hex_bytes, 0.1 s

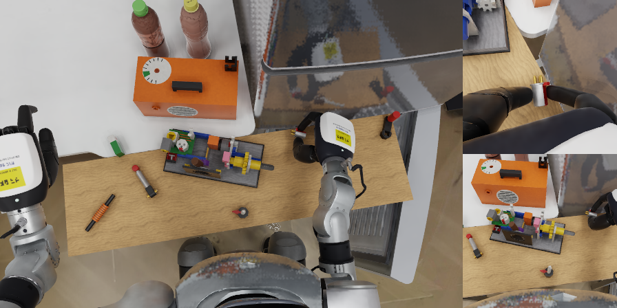R 168 845 232, -50 81 30, 33 -14 93, 16, tips -19 105 185, -18 135 192, -18 100 111, -38 101 108, -57 106 101. L -341 603 187, -4 60 80, -12 -80 59, 33, tips 10 98 191, 12 147 196, 12 102 112, 31 108 109, 49 113 101. Camera 891, 0 98 21, 100 0 0

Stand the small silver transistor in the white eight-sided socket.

83F7E77C482C808803FFF8008008008008008008008008008008008008008008008008008008008008009DD800800800800800800800800800800800800800800800
